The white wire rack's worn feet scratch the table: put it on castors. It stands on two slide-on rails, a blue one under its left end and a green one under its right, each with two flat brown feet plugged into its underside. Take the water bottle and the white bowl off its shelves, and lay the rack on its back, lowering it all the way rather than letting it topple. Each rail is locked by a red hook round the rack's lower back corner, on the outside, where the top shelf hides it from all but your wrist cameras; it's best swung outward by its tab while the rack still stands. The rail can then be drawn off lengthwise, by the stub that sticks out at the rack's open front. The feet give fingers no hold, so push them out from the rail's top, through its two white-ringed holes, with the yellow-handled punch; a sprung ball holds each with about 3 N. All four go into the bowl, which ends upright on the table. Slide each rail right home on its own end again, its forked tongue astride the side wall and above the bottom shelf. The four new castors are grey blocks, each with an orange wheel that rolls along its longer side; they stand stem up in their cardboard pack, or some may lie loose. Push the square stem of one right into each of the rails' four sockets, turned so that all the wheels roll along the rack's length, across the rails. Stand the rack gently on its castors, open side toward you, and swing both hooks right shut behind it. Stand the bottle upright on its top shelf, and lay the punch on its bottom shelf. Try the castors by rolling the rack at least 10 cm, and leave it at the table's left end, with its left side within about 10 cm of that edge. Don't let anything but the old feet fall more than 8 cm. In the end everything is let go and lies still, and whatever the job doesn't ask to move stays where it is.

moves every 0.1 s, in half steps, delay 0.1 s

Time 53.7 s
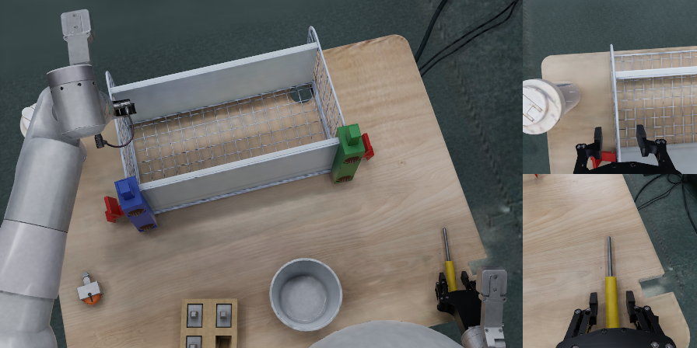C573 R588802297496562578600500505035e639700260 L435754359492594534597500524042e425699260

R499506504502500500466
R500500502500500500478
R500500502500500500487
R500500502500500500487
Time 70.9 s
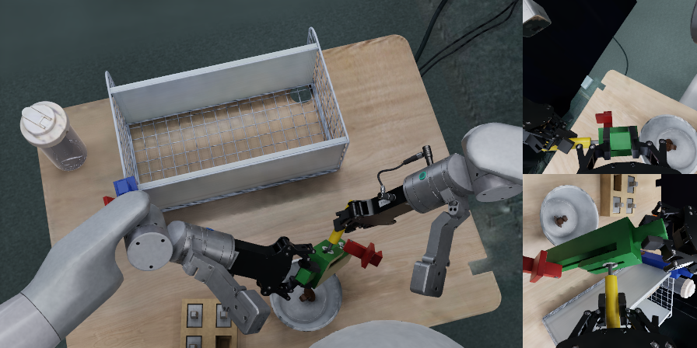C573 R530745307438577488423437495015e638665282 L518744289586549488458556428022e409691243

R525466543
R535452565
R538450570
R522470545
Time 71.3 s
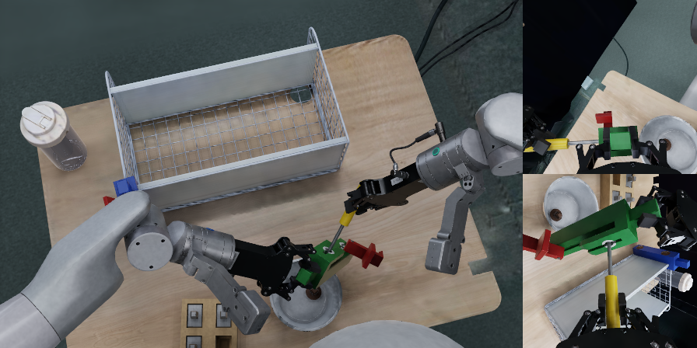C573 R534740313438577486423437495015e638664281 L519744289587549488458556428022e409691243

R509490520
hold
hold
L486470485
L471440470
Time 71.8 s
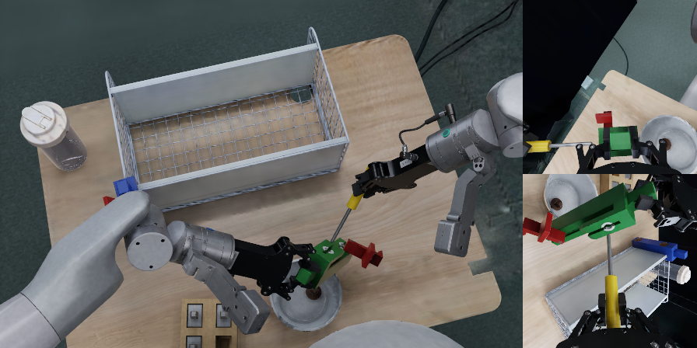C573 R536736319438577487423437495015e638663281 L518743288586549488458556428022e408690242

L463424467
L461424466
L463424467
L463426467
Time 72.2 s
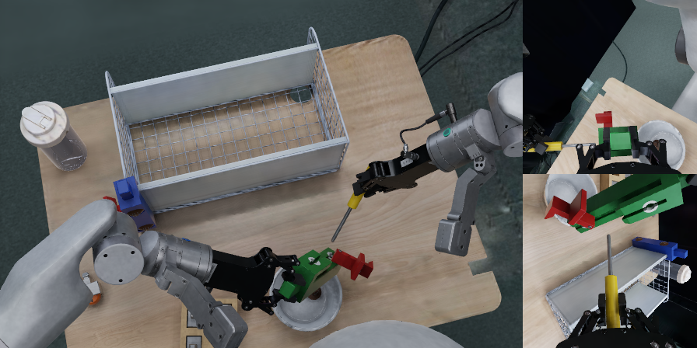C573 R536736319438577487423437495015e638663281 L512731282586549487458556428022e403683234

L477456482
L492486497
hold
hold
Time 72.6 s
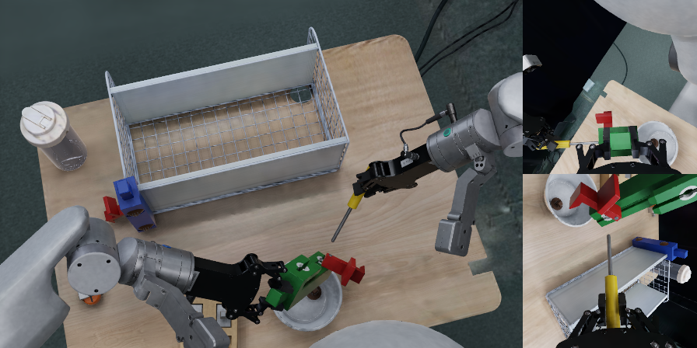C573 R537736319438577487423437495015e638663281 L507722278586549488458556428022e400678227

R496506491
R491514482
R488518475
R487520473
R491514480
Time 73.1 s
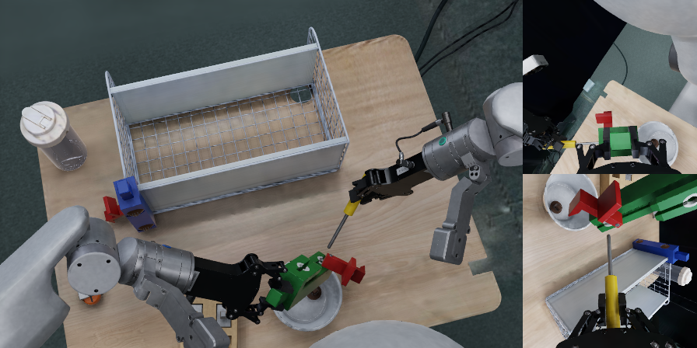C573 R535738316438577488423437495015e638663281 L507722278586549488458556428022e400678227

R491514480
R488516479
R487518473
R491510482
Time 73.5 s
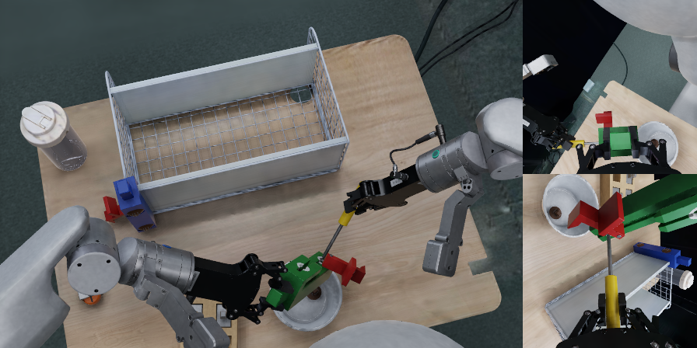C573 R533741313438577488423437495015e638664281 L507722278586549488458556428022e400678227

R491512482
R488516479
R487520473
R486518475
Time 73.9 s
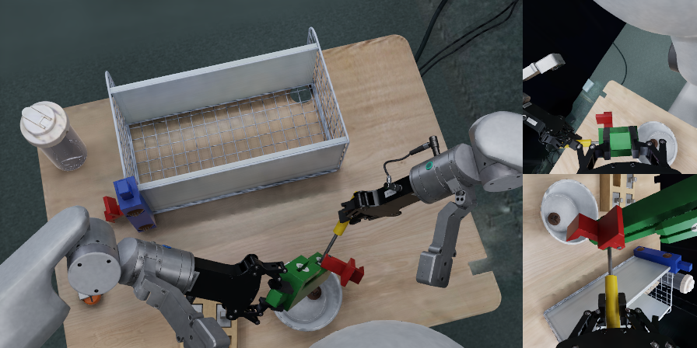C573 R531744310437577488423437495015e638665281 L507722278586549488458556428022e400678227

R491512484
R496506491
R516480525
R533456555
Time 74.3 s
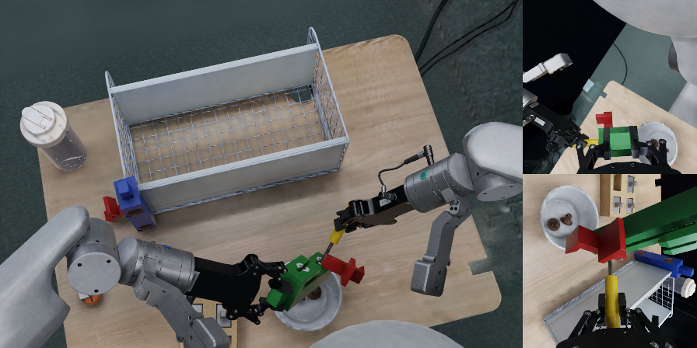C573 R530745308438577487423437495015e638665282 L507722278586549488458556428022e400678227

R540442579
R540442579
R546446537
R552450495
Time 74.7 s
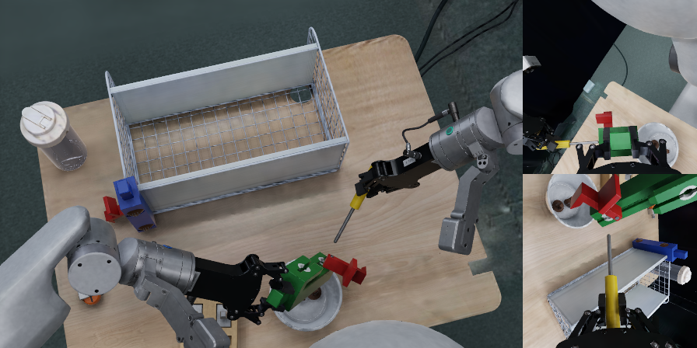C573 R539735320438577486423437495015e639663279 L507721278587549488458556428022e400678227

R556452474
R556450472
R554450471
R554450473
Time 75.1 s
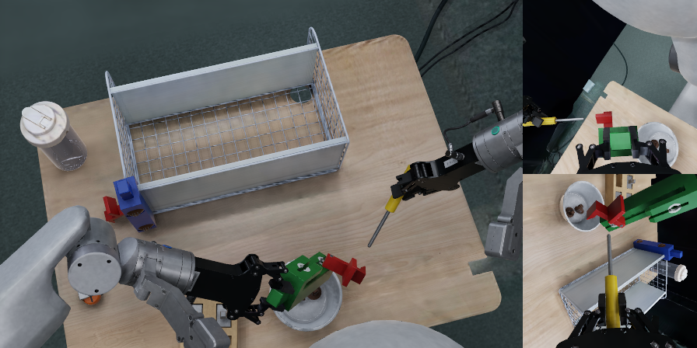C573 R550725314438577486422437496015e645665267 L507722278586549488458556428022e400678227

R531470485
R508490499
hold
hold
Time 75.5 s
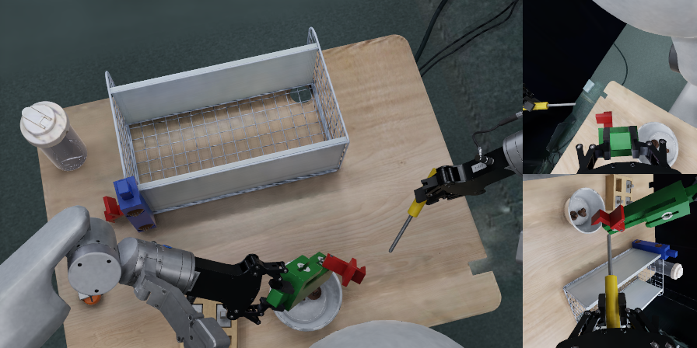C573 R556720312438577487423437496015e648667260 L507722278586549488458556428022e401678227

L502500509498498500490e501502506
L512498533492490499490e506504523
L527496562486482497490e512508547
L540496591482476497490e520512567
L548500615476470496490e531514585
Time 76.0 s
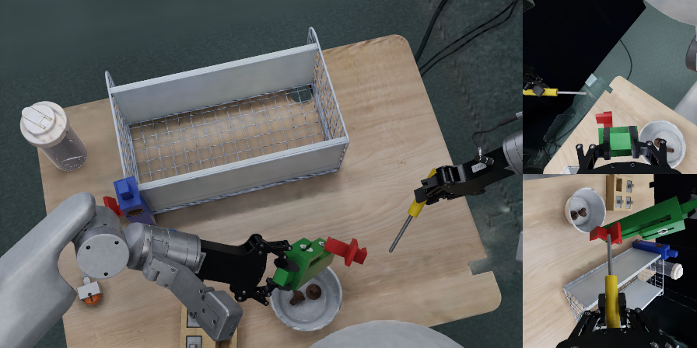C573 R556720312438577487423437495015e648667260 L510722288588548493466551421022e403679234

L558506629472466499490e542512595
L565514636469462502490e554508603
L569518633468462506490e564502603
L569528622468464510490e575496601
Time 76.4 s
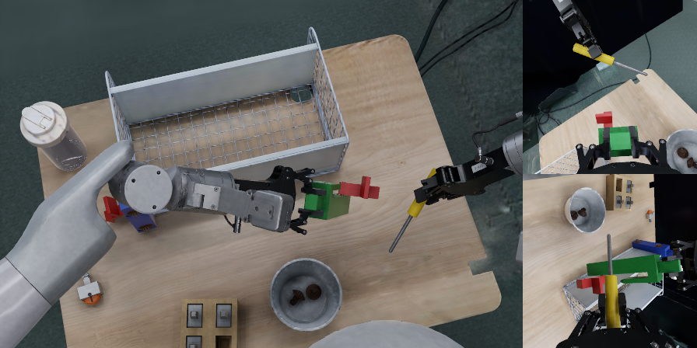C573 R556720312438577487423437495015e648667260 L522724315587548507490531406022e412681252

L571532611469466515490e584492595
L569534592470470519490e588490585
L564532573474474518490e587486571
L555530555478478518490e579486557
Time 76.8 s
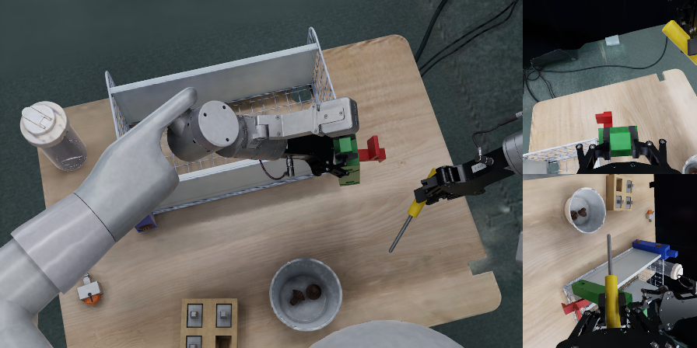C573 R556720312438577487423437495015e648667260 L535731337578561516513509401022e428680270

L544526537483482517490e569486543
L534516523488486512490e553488530
L520510512492494509490e532492516
L509504504e515498507
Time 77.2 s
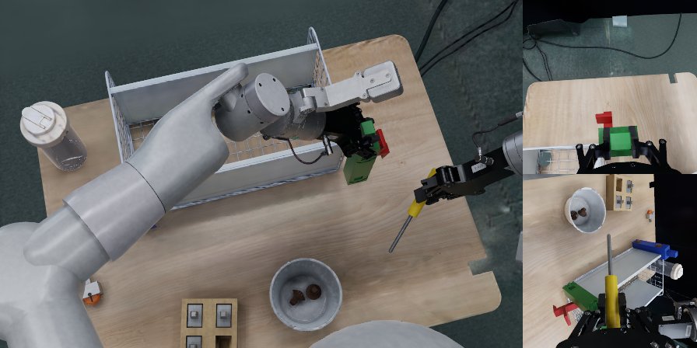C573 R556720312438577487423437495015e648667260 L542736344569570517525499403022e440678278

L504500499
hold
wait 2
L500504512
L496506524
